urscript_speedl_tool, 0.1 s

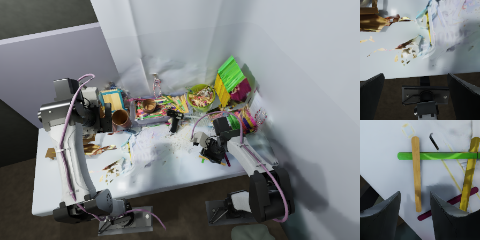R 145 868 335, -35 93 12, 36 1 93, 40. L -306 618 343, -4 89 46, 99 -1 11, 87. Camera 920, -1 85 53, 100 1 0

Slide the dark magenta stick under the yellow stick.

speedl(in_tool([-0.093, 0.134, -0.031, -0.63, 0.07, 1.47]), a=5) # right
rq_move(139) # right
speedl(in_tool([0.000, 0.000, 0.000, 0.00, 0.00, 0.00]), a=5) # left
rq_move(0) # left
